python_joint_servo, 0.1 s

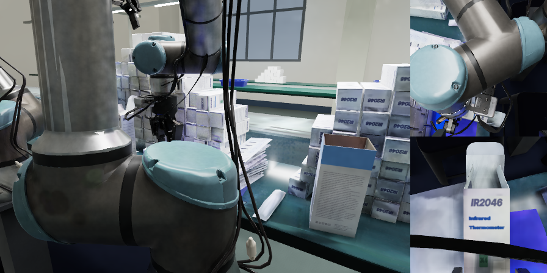R joints 119 -85 124 -129 -90 43, 323 27 81, 0 0 -100, 24 97 0, 49. L joints 38 -122 104 -89 -102 -144, 258 98 428, 0 -35 -94, -100 -1 0, 81. Camera -245 -486 347, 80 53 -29, 55 -84 0
right.servo_j([2.083, -1.483, 2.158, -2.247, -1.572, 0.749])
right.gripper.move(0.049)
left.servo_j([0.663, -2.124, 1.818, -1.554, -1.784, -2.516])
left.gripper.move(0.081)

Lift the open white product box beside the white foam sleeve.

right.servo_j([2.081, -1.464, 2.169, -2.277, -1.572, 0.747])
right.gripper.move(0.061)
left.gripper.move(0.082)
